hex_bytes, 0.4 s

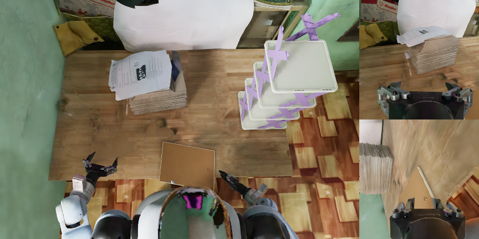R 245 1395 185, -61 50 61, 34 86 -38, 42. L -311 1115 232, 19 58 79, 97 -1 -23, 103. Camera 1455, 1 94 34, 100 -1 0

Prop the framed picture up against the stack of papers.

5F2A5F713A667BB79A8E9800800800800800800000
